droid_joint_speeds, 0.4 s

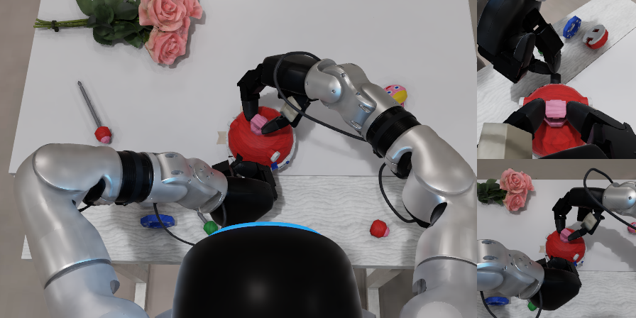R joints -76 -26 74 44 19 -8 20, 332 10 114, -51 48 -72, 68 73 1, 18, tips -8 64 126, -12 91 123, -48 36 55. L joints -86 43 -112 -7 92 -12 11, 273 58 54, 75 17 -64, -48 -53 -70, 0, tips 14 82 119, 14 86 124, 51 47 52. Camera -1 2 845, 35 5 -93, -1 -100 -6

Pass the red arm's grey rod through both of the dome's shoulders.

[-0.02, -0.02, -0.02, -0.03, 0.01, 0.01, -0.02, 1.00, 0.000, 0.000, 0.000, 0.000, 0.000, 0.000, 0.000, 0.000, 0.000, 0.03, 0.07, -0.07, -0.07, 0.03, 0.01, -0.02, 1.00, 0.000, 0.000, 0.000, 0.000, 0.000, 0.000, 0.000, 0.000, 0.000]
